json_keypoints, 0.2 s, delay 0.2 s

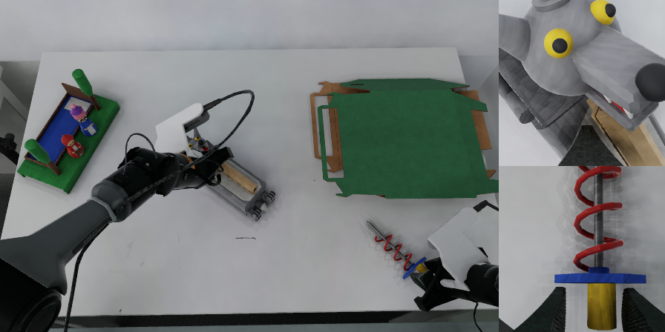R 161 -301 53, 29 27 -92, 60 -80 -4, 35. L 347 84 77, 36 -28 -89, 30 -87 40, 0. Camera 4 -3 850, 42 1 -91, 0 -100 -1
{"right": {"points": [125.7, -333.1, 163.1, 144.5, -279.4, 53.9, 177.5, -323.1, 51.9]}, "left": {"points": [303.6, 117.3, 183.9, 349.7, 74.9, 81.0, 343.6, 92.2, 73.1]}}

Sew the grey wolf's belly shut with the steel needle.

{"right": {"points": [125.7, -333.2, 163.1, 155.1, -293.5, 53.3, 167.1, -309.5, 52.5]}, "left": {"points": [297.4, 118.8, 162.7, 335.1, 80.2, 55.1, 328.6, 97.9, 48.3]}}
